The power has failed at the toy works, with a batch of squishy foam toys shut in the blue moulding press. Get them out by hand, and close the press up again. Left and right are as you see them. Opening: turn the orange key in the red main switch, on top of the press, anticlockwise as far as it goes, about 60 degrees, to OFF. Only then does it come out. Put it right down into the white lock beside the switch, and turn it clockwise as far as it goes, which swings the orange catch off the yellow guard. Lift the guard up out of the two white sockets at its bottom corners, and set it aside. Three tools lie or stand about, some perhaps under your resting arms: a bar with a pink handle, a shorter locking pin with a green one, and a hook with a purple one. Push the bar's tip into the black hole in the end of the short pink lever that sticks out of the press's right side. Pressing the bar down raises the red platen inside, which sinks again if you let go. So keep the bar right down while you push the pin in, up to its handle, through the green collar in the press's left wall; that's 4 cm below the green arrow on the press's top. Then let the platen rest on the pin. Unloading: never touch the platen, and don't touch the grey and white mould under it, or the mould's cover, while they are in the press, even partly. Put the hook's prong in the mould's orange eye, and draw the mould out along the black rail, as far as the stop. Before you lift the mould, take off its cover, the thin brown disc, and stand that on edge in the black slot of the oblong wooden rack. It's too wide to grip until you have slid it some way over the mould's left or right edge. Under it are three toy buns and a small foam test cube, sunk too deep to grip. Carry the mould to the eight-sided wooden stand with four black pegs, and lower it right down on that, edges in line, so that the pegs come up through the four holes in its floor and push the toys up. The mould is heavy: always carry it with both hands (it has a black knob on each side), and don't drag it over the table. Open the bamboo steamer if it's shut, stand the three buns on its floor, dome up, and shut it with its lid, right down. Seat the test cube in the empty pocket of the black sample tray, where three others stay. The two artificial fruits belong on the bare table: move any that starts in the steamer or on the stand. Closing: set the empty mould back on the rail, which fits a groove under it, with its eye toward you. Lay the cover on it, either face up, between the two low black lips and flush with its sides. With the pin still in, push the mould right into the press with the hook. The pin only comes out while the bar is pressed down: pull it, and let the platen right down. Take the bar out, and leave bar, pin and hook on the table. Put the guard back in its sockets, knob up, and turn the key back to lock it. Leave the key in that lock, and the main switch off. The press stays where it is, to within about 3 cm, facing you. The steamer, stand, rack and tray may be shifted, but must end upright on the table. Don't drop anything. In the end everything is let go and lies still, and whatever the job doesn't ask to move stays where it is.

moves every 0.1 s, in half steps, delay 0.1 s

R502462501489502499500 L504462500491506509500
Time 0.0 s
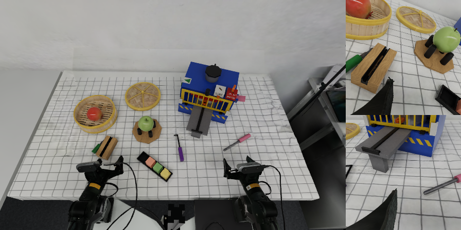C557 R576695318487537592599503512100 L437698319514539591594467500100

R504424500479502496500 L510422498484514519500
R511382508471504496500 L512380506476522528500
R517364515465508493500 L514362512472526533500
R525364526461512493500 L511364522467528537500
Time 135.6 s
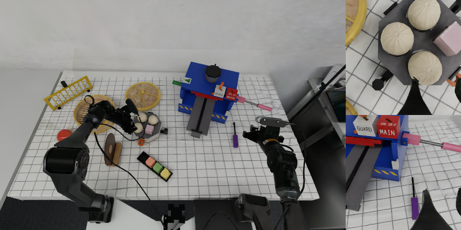C557 R592664340511556582599501487032 L457704367537590523554498416066

L529578522
L522554509
L513534500
L508520493
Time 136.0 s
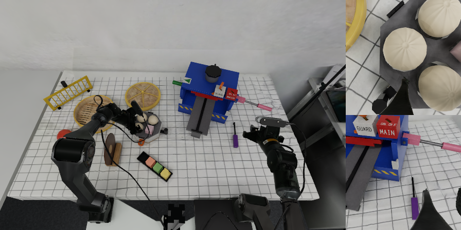C557 R592664340511556582599501487032 L459711370538590523554499416067

L506516492
L507516490
L506516489
L505514491
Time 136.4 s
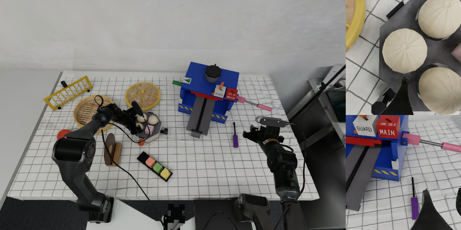C557 R592664340511556582599501487032 L460712370538590523554498416067

L502508496
hold
hold
hold
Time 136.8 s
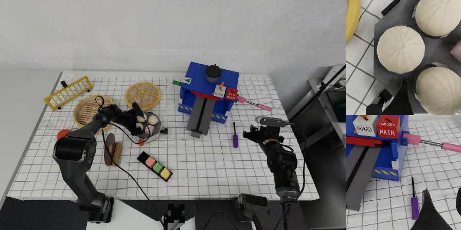C557 R592664340511556582599501487032 L460713369538590522554497416067

hold
L500500500500500500470
L500500500500500500470
L500498500500500500483
L496498503502500501494
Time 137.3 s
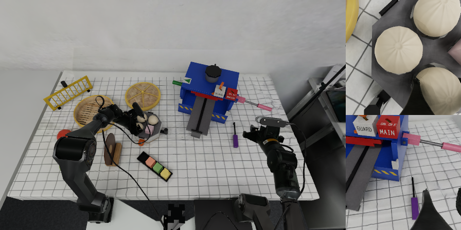C557 R592664340511556582599501487032 L461713369538590521553497416044

L496498503502500501494
L497498501500500500494
L499498502500500500504
hold
L494462503500496500500
L487424507500494500500
L446412530502470501500
L407416549502450501500
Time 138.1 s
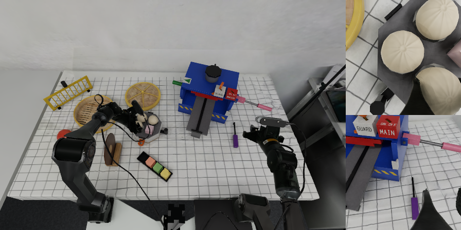C557 R592664340511556582599501487032 L458705371538590523557497418044

L376438564500432500500
L364448571500426500500
L361464572498424499500
L359480571498424499500
